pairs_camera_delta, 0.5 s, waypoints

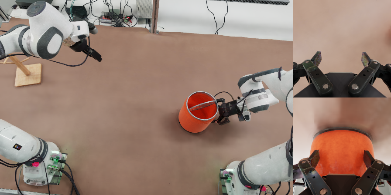R 370 104 1144, -74 33 59, 6 90 -43, 84. L -255 -198 944, 28 26 93, 81 46 -37, 84. Camera 1124, 2 -45 -90

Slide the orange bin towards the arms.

R: position x=-3 y=-2 z=+0 | L: position x=+8 y=+7 z=+1 rotation rx=+0.7 ry=+1.1 rz=+0.8
